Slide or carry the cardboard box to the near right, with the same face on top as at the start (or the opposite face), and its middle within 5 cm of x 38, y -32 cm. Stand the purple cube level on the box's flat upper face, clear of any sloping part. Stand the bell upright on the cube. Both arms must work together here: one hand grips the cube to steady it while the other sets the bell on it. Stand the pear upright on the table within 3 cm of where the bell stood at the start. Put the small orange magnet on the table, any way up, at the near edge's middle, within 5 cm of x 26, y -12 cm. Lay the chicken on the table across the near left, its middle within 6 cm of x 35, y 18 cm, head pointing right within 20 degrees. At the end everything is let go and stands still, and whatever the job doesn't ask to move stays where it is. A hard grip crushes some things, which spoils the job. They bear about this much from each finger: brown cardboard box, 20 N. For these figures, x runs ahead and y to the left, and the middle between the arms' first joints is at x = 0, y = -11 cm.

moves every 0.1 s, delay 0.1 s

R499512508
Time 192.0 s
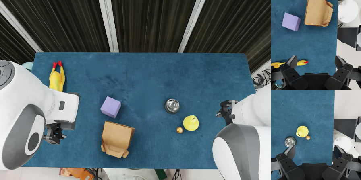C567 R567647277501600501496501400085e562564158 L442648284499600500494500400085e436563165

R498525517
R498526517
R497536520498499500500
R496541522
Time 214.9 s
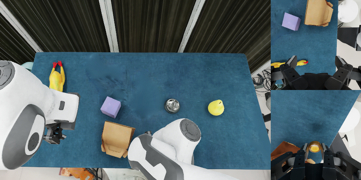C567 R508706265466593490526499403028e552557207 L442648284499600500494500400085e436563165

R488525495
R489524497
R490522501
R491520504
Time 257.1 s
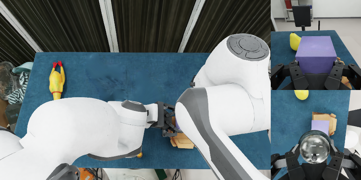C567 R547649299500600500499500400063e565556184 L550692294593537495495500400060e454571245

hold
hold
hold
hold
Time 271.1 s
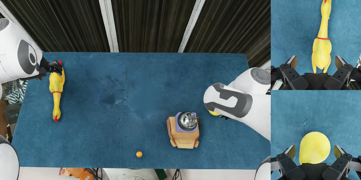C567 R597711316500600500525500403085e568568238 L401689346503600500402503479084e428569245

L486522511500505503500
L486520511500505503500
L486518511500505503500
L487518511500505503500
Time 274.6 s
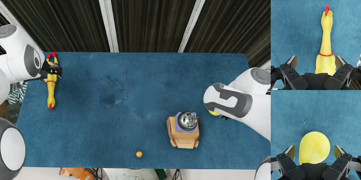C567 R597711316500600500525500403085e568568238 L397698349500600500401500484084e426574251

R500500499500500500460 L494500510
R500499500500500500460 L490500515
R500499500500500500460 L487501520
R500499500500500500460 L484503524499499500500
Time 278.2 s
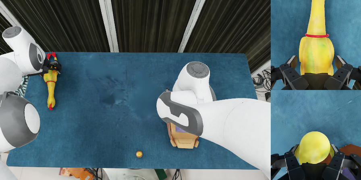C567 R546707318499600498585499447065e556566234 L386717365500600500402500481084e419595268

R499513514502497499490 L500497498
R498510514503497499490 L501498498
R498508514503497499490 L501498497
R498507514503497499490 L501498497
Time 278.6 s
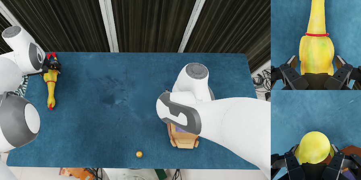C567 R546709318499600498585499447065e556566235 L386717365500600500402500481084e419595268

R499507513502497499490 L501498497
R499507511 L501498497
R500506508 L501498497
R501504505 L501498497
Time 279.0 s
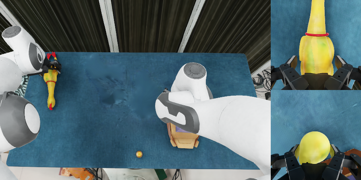C567 R545710320500600500586500449065e556567237 L386717365500600500402500481084e419595268

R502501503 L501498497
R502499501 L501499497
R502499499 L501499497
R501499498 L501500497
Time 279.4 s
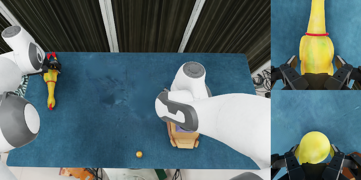C567 R545711322500600500586500449065e556568238 L386717365500600501402500481084e419595267

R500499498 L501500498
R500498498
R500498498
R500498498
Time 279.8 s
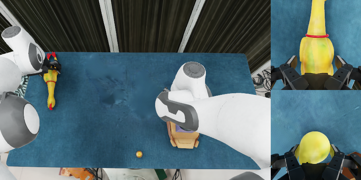C567 R546711322500600500586500449065e556568238 L386717364500600500402500481084e419594267

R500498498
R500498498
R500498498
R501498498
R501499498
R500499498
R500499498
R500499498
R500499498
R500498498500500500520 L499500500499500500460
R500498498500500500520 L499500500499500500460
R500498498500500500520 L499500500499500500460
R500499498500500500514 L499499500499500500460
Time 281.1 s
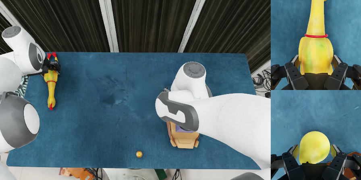C567 R546711321500600500586500449075e556568238 L386717364500600500402500481067e419594267

R500496499500500500506 L499500500499500500460
R500493499 L499501500500500500460
R500489500 L499489500500500501460
R500487499 L499478500500500501460
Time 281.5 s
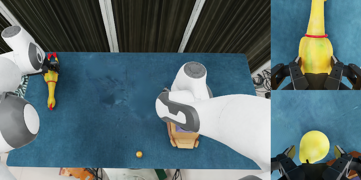C567 R546710321500600500586500449085e556568237 L386716364500600500402500481060e419594267

R500486499 L504468490500495501490
R500486499 L508461481500490501490
R501488499 L510464475500488501490
R501486499 L515475463500484501490
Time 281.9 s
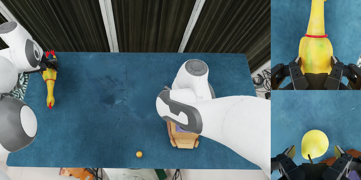C567 R545706321500600501586500449085e557566234 L387709363501600500403501478060e420590264

R501484499 L519485454500480501490
R501485499 L518493455500481501490
R501483499 L520497455502479501490
R500482499 L520497455503478501490
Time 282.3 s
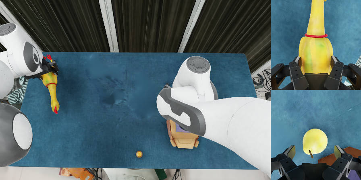C567 R545701321500600501586500449085e557564231 L391705353501600497407499462060e424581258

R500484499 L517497460503480501490
R500483500 L518496458503479501490
R499483501 L519495457504478501490
R498486502 L517495461504480502490
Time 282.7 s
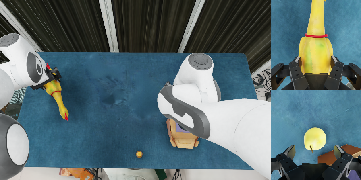C567 R545696321500600501586500450085e558563228 L396705341501600496416499446060e427575252

R497486504 L519495459504479502490
R496485505 L520495457504478502490
R496487506 L518495462504480501490
R496486507 L519494460504480501490
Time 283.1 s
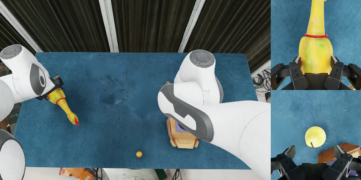C567 R545692321500600501587500450085e558561225 L402705330501600496428498430060e430569245

R495485509 L519494458505479502490
R496486509 L517494463505480502490
R496490508 L518494461504480502490
R497495506 L519494459504479502490
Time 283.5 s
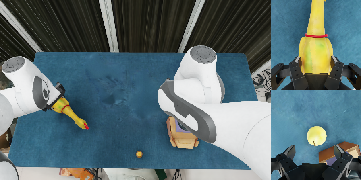C567 R544688322500600501587501450085e558561223 L407705319501600496443497418060e432565238

R498498505 L516494464504481502490
R498500505 L516494461504481502490
R498500505 L517494459504480503490
R498500505 L514494464504482503490
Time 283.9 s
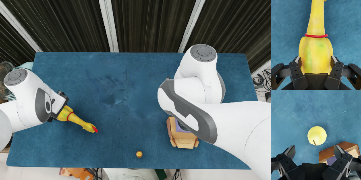C567 R544687322500600501587501450085e558560223 L412705307502600496460497409060e433561230

R498500505 L516494462505481503490
R498501505 L517495460505480503490
R498502504 L516495465505482503490
R499504503 L514504470505484502490
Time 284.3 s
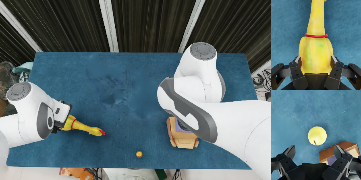C567 R544686323500600500586500449085e558561223 L417705296502600495478496403060e433558222

R499504502 L512510477505487502490
R499504501 L509515483505490502490
R499502501 L508516487504492502490
L507513492504494502490
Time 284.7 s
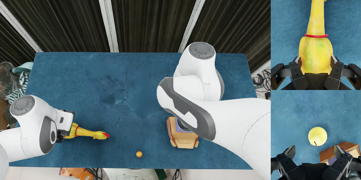C567 R544687323500600500586500449085e558561224 L420708288502600497490497401060e433557218

L505513498504495502490
L503513503503497502490
L502513505503498502490
L502514506503498501490
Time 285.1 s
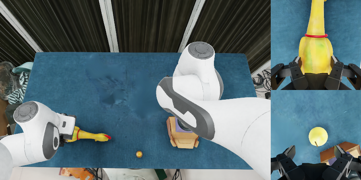C567 R543687323500600500586500449085e558561225 L421711285501600497493497400060e434558219

L502514506503498501490
L502514507503499501490
L502511507503500501490
L501508508503500501490
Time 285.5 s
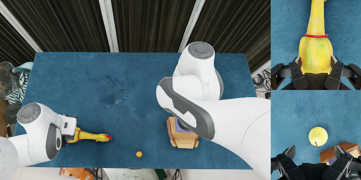C567 R543687323500600500586500449085e558561225 L421714284501600497495497400060e434559223

L501505508504500501490
L500503509504500501490
L500502509504500501490
L500502508503500501490
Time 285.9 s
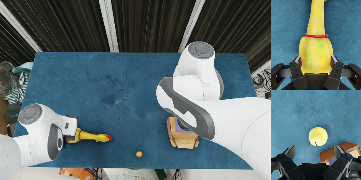C567 R543687323500600500586500449085e558561225 L421716285500600497495497400060e434559225

L501502506
L501502504
L500501503
L500500502
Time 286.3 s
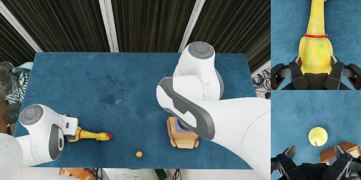C567 R543687323500600500586500449085e558561225 L421716286500600499495499400060e434560226

L500500502
hold
hold
hold
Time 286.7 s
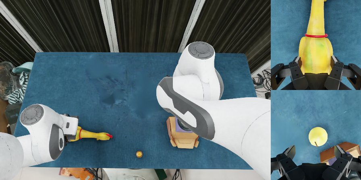C567 R543687323500600500586500449085e558561225 L422716286500600500495500400060e434560226

hold
hold
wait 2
L500500499500500500525
L500499499500500500525
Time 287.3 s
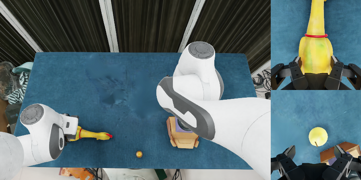C567 R543687324500600500586500449085e558561224 L422716287500600500495500400060e434560226

L500499499500500500525
L500499499500500500518
L500489499500500500509
L500480499
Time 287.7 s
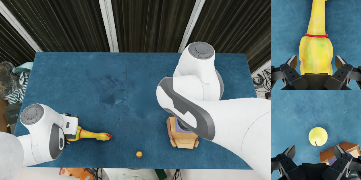C567 R543687323500600500586500449085e558561224 L422716287500600500495500400084e434560226

L500460499
L500442497
L499431496
L497426494
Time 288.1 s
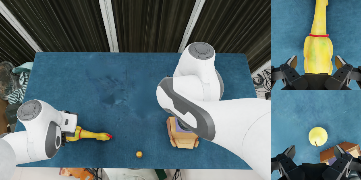C567 R543687323500600500586500449085e558561224 L422708288500600499495499400084e434558218

L495445490
L494465488
L494484487
L494495486
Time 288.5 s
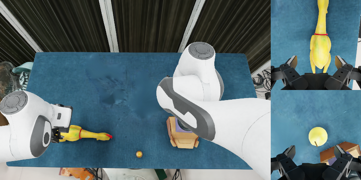C567 R543687323500600500586500449085e558561224 L423693290501600502495502400084e433555200

L494500486497500502500
L494500486
L495498489
L496497493
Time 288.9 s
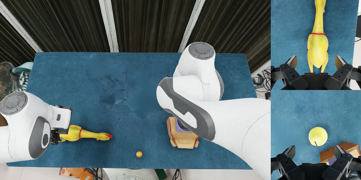C567 R543687323500600500586500449085e558561224 L422693288500600500495500400084e433555199

L498496497
L499497499
hold
hold
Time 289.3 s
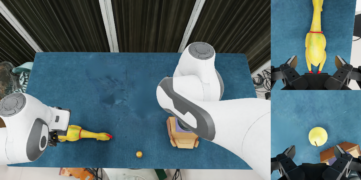C567 R543687323500600500586500449085e558561224 L421692286500600499495499400084e433556197

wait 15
L500500502
L500499502
L500499502
L500499502
hold
hold
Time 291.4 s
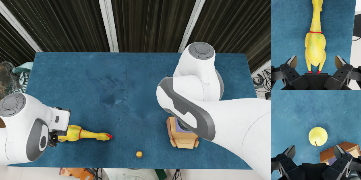C567 R543687323500600500586500449085e558561224 L421692286500600499495499400084e433556196

hold
hold
hold
hold
